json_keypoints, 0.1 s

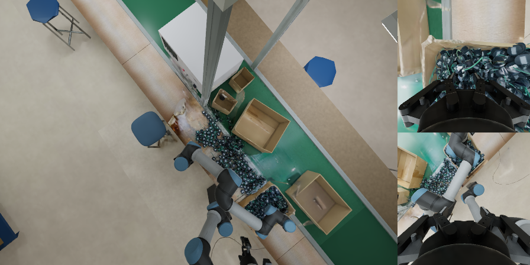R 93 -183 680, 0 0 -100, -66 -75 0, 85. L 423 -477 161, 10 -20 -97, -99 -4 -10, 48. Camera 222 382 1510, 3 4 -100, 82 -57 0
{"right": {"points": [93.3, -183.1, 800.0, 127.3, -143.8, 679.7, 58.4, -223.0, 680.2]}, "left": {"points": [410.9, -453.4, 277.9, 389.6, -478.6, 157.6, 457.2, -476.0, 164.3]}}

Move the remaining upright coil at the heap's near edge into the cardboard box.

{"left": {"points": [409.6, -450.2, 315.9, 387.8, -475.7, 195.6, 457.0, -472.3, 202.5]}}
